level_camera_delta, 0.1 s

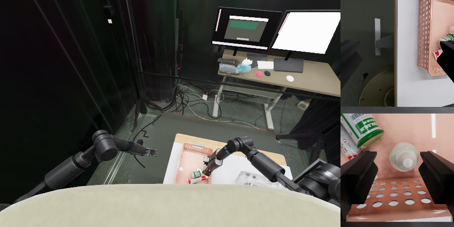R 217 937 355, -19 98 7, 34 0 94, 46. L -119 765 368, 42 88 22, 90 -37 -23, 76. Base. Camera 988, 0 75 66, 100 1 0

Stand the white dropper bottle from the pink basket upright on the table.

R499503501500500500501 L500500500500500500501 B500500500
